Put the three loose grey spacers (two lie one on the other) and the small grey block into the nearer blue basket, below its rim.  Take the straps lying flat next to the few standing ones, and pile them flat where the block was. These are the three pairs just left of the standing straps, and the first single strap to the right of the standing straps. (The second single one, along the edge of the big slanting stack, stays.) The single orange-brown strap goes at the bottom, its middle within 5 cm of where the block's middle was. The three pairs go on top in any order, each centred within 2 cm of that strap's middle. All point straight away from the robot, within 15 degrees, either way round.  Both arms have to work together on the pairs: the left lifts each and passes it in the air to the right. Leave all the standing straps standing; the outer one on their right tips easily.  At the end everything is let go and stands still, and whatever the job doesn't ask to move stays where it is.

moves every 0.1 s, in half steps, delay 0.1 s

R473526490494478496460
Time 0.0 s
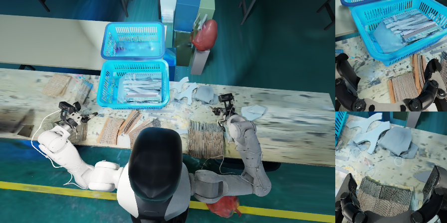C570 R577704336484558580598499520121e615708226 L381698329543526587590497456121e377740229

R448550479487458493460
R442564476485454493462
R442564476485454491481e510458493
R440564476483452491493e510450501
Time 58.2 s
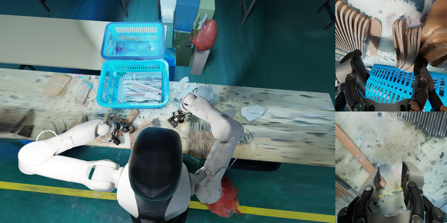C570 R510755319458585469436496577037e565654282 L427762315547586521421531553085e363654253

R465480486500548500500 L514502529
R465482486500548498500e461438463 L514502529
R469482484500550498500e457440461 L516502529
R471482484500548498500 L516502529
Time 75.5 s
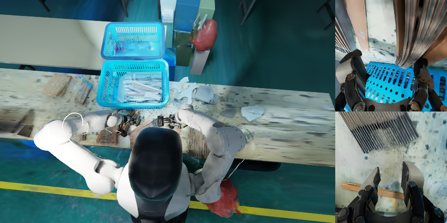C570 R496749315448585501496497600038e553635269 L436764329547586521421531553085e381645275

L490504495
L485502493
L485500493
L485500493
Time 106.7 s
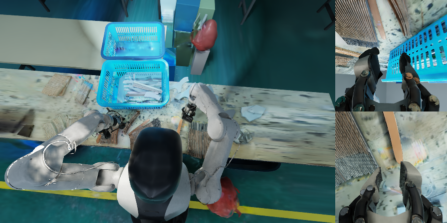C570 R533745326474587458414499550031e561654283 L426733316535591524443501582033e393622242

R514482501502506500500
hold
hold
hold
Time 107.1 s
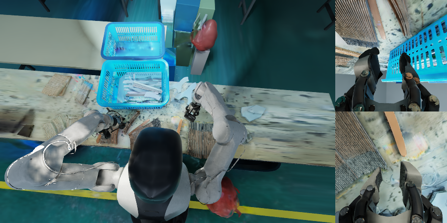C570 R536741326472587461418499557031e565650279 L426733316535591524443501582033e393622242

hold
hold
hold
hold
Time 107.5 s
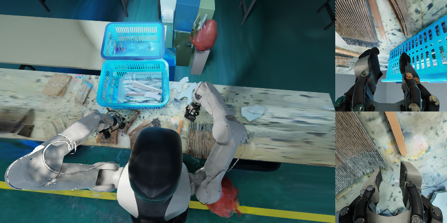C570 R537741326472587461418499557031e565650279 L426733316535591524443501582033e393622242

hold
hold
hold
hold
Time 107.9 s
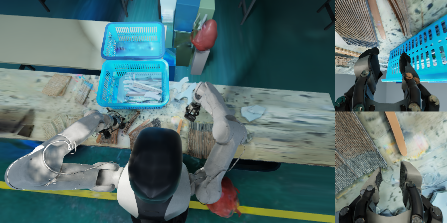C570 R537741326472587461418499557031e565650280 L426733316535591524443501582033e393622242

hold
hold
hold
hold
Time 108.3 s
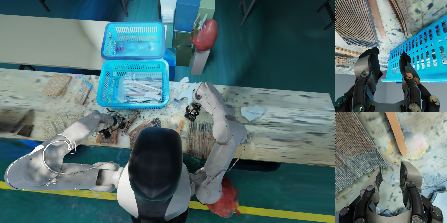C570 R537741326472587461418499557031e565650280 L426733316535591524443501582033e393622242

done
